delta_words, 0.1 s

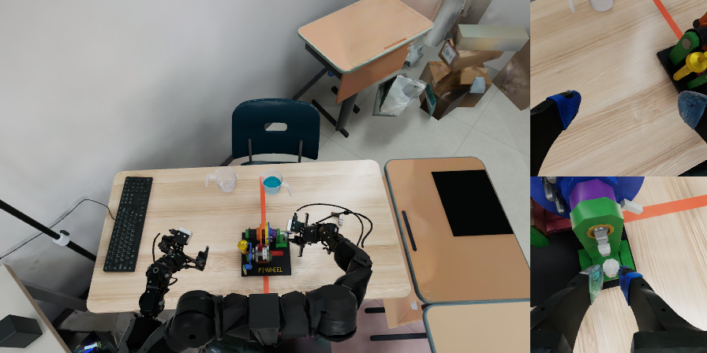R 65 1184 417, -71 68 20, 21 -6 98, 15. L -254 1044 344, 29 67 68, 92 1 -40, 91. Camera 1242, -1 87 50, 100 2 0

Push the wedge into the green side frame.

R left 3 down 1 near 3 ccw 1 close 15 L right 0 tipaway 0 open 1
